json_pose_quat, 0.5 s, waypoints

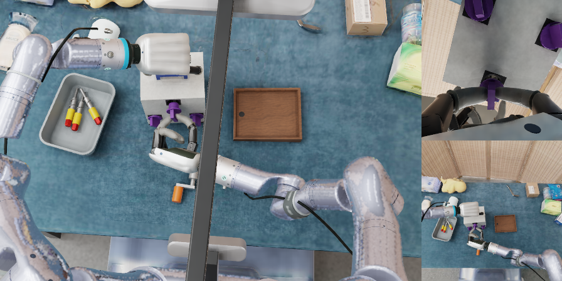R 393 107 141, 99 13 -2, -13 93 -34, 7, tips 4 104 104, -9 115 135, -17 88 82, -34 80 76, -54 84 76. L 471 119 203, 15 2 -99, 14 -99 0, 85, tips -7 80 140, 5 154 147, 12 80 78, 30 77 73, 48 81 67. Camera 2 -10 1221, 30 3 -95, 9 -100 0
{"right": {"position": [0.393, 0.107, 0.141], "rotation": [0.697, -0.171, 0.692, -0.075], "gripper": 0.007, "thumb": [0.004, 0.104, 0.104], "index": [-0.009, 0.115, 0.135], "middle": [-0.017, 0.088, 0.082], "ring": [-0.034, 0.080, 0.076], "little": [-0.054, 0.084, 0.076]}, "left": {"position": [0.471, 0.119, 0.203], "rotation": [0.006, -0.995, -0.069, -0.077], "gripper": 0.085, "thumb": [-0.007, 0.080, 0.140], "index": [0.005, 0.154, 0.147], "middle": [0.012, 0.080, 0.078], "ring": [0.030, 0.077, 0.073], "little": [0.048, 0.081, 0.067]}}

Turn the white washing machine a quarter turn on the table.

{"right": {"gripper": 0.000, "index": [-0.009, 0.114, 0.134]}, "left": {"position": [0.472, 0.118, 0.190], "rotation": [0.007, -0.994, -0.071, -0.077], "gripper": 0.048, "thumb": [-0.008, 0.086, 0.136], "index": [0.006, 0.145, 0.148]}}
